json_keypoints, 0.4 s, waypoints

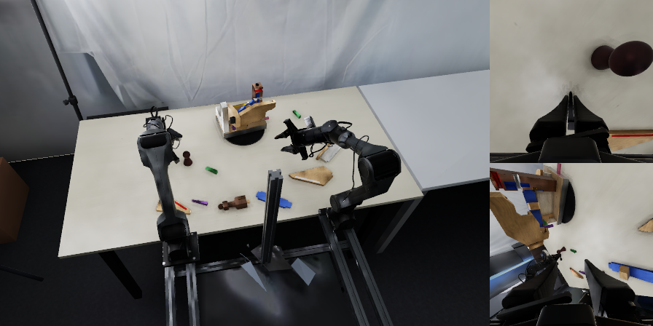R 265 -131 194, 47 61 -63, -53 -37 -76, 46. L 386 322 34, -1 1 -100, -75 -66 0, 7. Camera -560 166 1146, 62 -12 -78, -18 -98 0
{"right": {"points": [208.4, -204.6, 269.6, 282.9, -118.6, 219.0, 247.5, -143.1, 168.6]}, "left": {"points": [387.2, 320.1, 153.9, 376.1, 312.9, 33.9, 395.9, 330.5, 33.9]}}

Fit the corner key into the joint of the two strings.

{"right": {"points": [208.3, -204.6, 269.5, 283.1, -118.4, 219.3, 247.0, -143.3, 168.1]}, "left": {"points": [362.7, 250.2, 192.0, 362.8, 279.3, 75.1, 382.0, 284.0, 78.0]}}
